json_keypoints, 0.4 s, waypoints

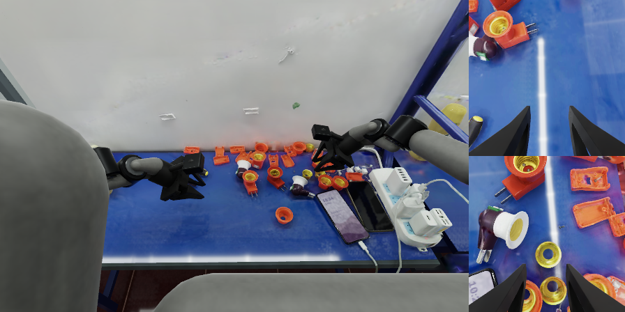R 534 -192 65, 4 56 -83, 100 -8 0, 36. L 425 149 84, 9 -69 -72, -99 2 -14, 34. Base. Camera 66 60 586, 69 0 -72, 0 -100 0
{"right": {"points": [529.3, -259.5, 163.7, 506.5, -189.9, 64.6, 562.1, -194.2, 64.5]}, "left": {"points": [414.9, 231.9, 170.2, 398.2, 149.4, 80.5, 452.1, 148.1, 88.1]}, "base": [0.0, 0.0, 0.000]}

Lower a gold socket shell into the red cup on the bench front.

{"right": {"points": [532.2, -255.9, 154.0, 508.2, -185.7, 55.4, 565.7, -190.2, 55.1]}, "left": {"points": [414.8, 231.7, 170.6, 398.0, 149.1, 81.0, 452.3, 147.9, 88.7]}}
